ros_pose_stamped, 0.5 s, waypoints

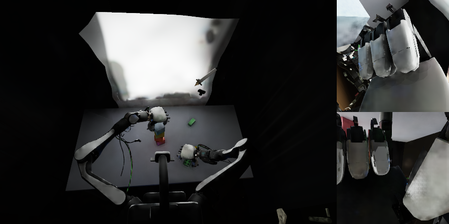R 267 -155 14, -45 31 -84, -56 -83 0, 75, tips 36 124 71, 41 24 78, 26 76 4, 40 74 -8, 53 73 -26. L 433 22 224, -48 -26 -84, 47 -88 0, 61, tips 34 -116 73, 34 -30 76, 20 -73 12, 33 -72 -2, 47 -71 -15. Camera -119 -6 1283, 53 -3 -85, -6 -100 0
right_pose: {position: {x: 0.2673, y: -0.1553, z: 0.0145}, orientation: {x: -0.916, y: 0.280, z: 0.273, w: 0.084}}
right_gripper: {position: 0.0749}
right_thumb: {thumb_x: 0.0364, thumb_y: 0.1245, thumb_z: 0.0706}
right_index: {index_x: 0.0406, index_y: 0.0235, index_z: 0.0784}
right_middle: {middle_x: 0.0260, middle_y: 0.0758, middle_z: 0.0042}
right_ring: {ring_x: 0.0397, ring_y: 0.0736, ring_z: -0.0083}
right_little: {little_x: 0.0530, little_y: 0.0731, little_z: -0.0261}
left_pose: {position: {x: 0.4331, y: 0.0217, z: 0.2238}, orientation: {x: 0.930, y: 0.232, z: -0.276, w: 0.069}}
left_gripper: {position: 0.0610}
left_thumb: {thumb_x: 0.0343, thumb_y: -0.1163, thumb_z: 0.0731}
left_index: {index_x: 0.0344, index_y: -0.0305, index_z: 0.0765}
left_middle: {middle_x: 0.0199, middle_y: -0.0727, middle_z: 0.0119}
left_ring: {ring_x: 0.0332, ring_y: -0.0717, ring_z: -0.0021}
left_little: {little_x: 0.0473, little_y: -0.0712, little_z: -0.0155}

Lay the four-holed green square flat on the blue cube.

right_pose: {position: {x: 0.2645, y: -0.1544, z: 0.0111}, orientation: {x: -0.917, y: 0.280, z: 0.273, w: 0.082}}
right_gripper: {position: 0.0000}
right_thumb: {thumb_x: 0.0392, thumb_y: 0.1070, thumb_z: 0.0696}
right_index: {index_x: 0.0426, index_y: 0.0397, index_z: 0.0759}
left_pose: {position: {x: 0.4331, y: 0.0216, z: 0.2239}, orientation: {x: 0.930, y: 0.231, z: -0.276, w: 0.070}}
left_gripper: {position: 0.0783}
left_thumb: {thumb_x: 0.0331, thumb_y: -0.1222, thumb_z: 0.0733}
left_index: {index_x: 0.0337, index_y: -0.0266, index_z: 0.0771}
